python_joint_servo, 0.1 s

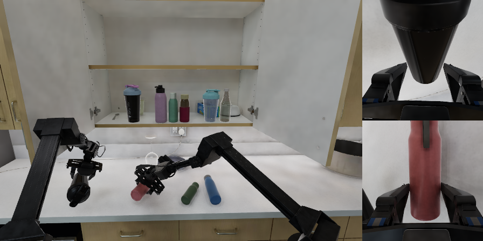R joints 40 63 -34 -21 17 87, 552 141 69, 59 35 -72, -30 -74 -61, 56. L joints 7 53 -28 30 52 155, 593 446 111, 20 42 -89, -31 89 35, 68. Camera -286 13 627, 96 -7 -25, -7 -100 0
right.servo_j([0.694, 1.108, -0.591, -0.367, 0.297, 1.514])
right.gripper.move(0.056)
left.servo_j([0.120, 0.919, -0.494, 0.516, 0.908, 2.703])
left.gripper.move(0.068)

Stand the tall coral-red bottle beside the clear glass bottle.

right.servo_j([0.642, 0.956, -0.428, -0.321, 0.212, 1.392])
right.gripper.move(0.040)
left.servo_j([0.100, 0.847, -0.452, 0.465, 0.893, 2.565])
left.gripper.move(0.047)
